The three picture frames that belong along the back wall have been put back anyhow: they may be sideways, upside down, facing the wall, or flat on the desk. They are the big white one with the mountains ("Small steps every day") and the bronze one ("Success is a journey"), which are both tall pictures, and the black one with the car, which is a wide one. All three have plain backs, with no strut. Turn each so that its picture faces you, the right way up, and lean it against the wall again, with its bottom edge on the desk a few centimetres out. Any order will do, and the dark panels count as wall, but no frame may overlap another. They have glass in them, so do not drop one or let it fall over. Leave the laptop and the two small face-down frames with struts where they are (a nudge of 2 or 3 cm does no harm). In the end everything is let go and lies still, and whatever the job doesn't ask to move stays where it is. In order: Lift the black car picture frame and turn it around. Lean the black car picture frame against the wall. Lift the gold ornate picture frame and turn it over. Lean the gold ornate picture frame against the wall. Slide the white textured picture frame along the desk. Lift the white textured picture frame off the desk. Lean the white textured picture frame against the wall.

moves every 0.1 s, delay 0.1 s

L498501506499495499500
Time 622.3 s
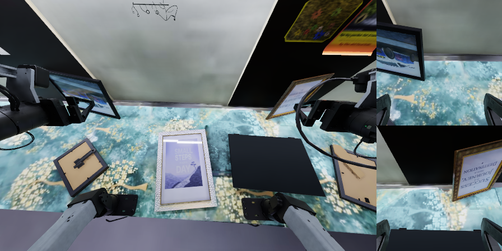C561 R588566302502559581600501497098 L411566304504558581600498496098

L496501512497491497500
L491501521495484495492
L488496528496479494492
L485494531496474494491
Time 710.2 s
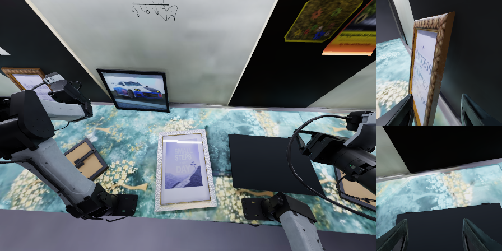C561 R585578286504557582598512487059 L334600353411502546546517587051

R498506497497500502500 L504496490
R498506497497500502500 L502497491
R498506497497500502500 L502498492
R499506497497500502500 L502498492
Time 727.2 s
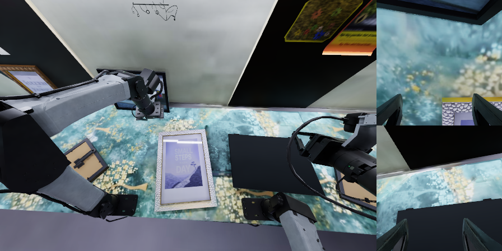C561 R585579285503560580598513487059 L456620323501599514600498509073

L519502489494496504500
L520504490494496504500
L527505492493496503500
L519505492494497503500
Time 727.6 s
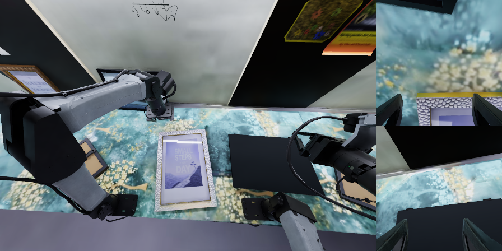C561 R585579285503560580598513487059 L467621322501599510600499508073

L517506492494497503500
L512506495495497503500
L513506497496497503500
L510507497496497504500
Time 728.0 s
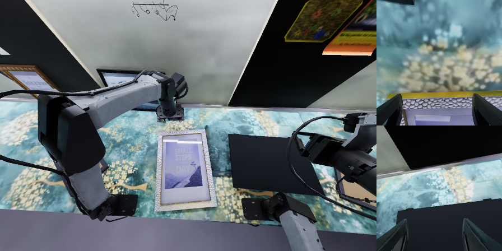C561 R585579285503560580598513487059 L477624322502600506600497508073

L508505495496498504500
L501502496497497504500
L497502497497497504500
L495502498497497504500
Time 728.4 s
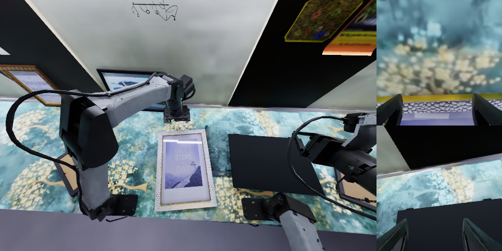C561 R585579285503560580598513487059 L483626321503600504600497508073

L496503499497498504500
L497504497497498504500
L497503497498499504500
L497503497498499504500
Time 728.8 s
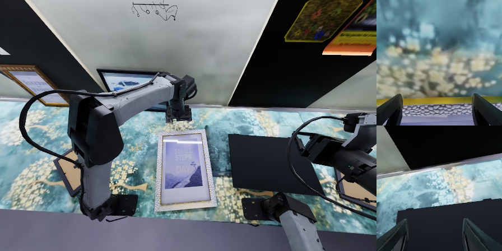C561 R585579285503560580598513487059 L486627322503600502600497508073

L495501498498498504500
L492500498498498504500
L490500497498498504500
L488499497499498504500
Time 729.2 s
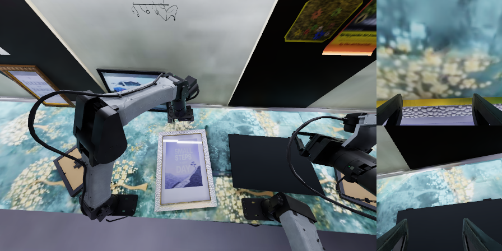C561 R585579285503560580598513487059 L488628322504600501600496508073

L488499497499498504500
L488499497499498504500
L488499497499498504500
L488499497499498504500
L488499497499498505500
L488499497499499505500
L490499498499499504500
L491499499500499504500
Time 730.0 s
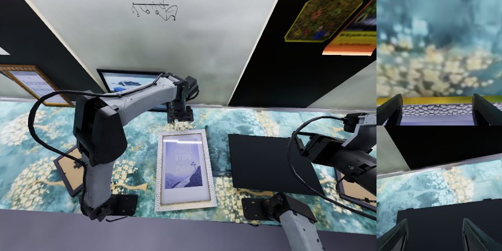C561 R585579285503560580598513487059 L487628321503600500600497509073

L491499500500499503500
L492499500501499503500
L492499500501499503500
L492499500501500503500
L492499501501499503500
L492498501501499503500
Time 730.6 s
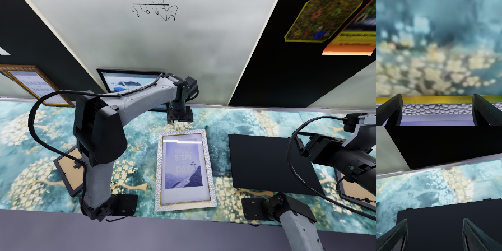C561 R585579285503560580598513487059 L487628321503600500600498509073

L492498501501500503500
L492498501501500503500
L492498501501500503500
L492498501501500503500
L492503502501500503500
L492507502500500504500
L494513502500500503500
L495518503500500503500
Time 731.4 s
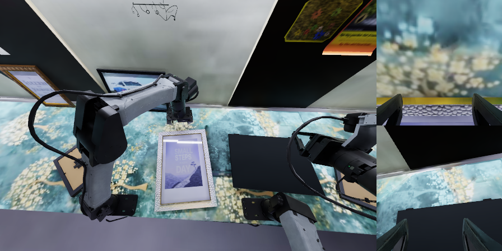C561 R585579285503560580598513487059 L486629321501600500600499509073

L496521502
L497521502
L499517498
L500513495
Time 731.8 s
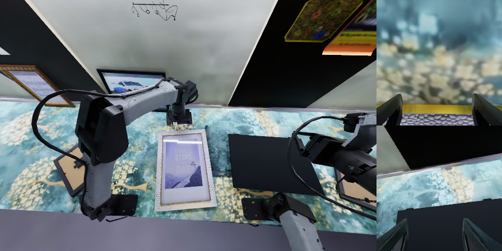C561 R585579285503560580598513487059 L485633320499600499600501509073

L500508491500500501500
L501501489500500500500
L503496486498500500500
L502496480495501500500
